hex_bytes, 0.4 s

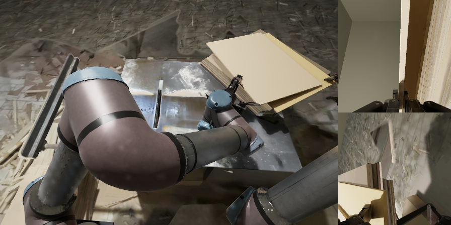R 734 665 544, -27 70 66, 29 71 -64, 88. L 298 594 555, 56 0 83, 0 100 0, 9. Camera 759, -3 84 54, 100 3 0

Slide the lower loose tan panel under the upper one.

7D681E7B4800800800000800800800800800800FF0
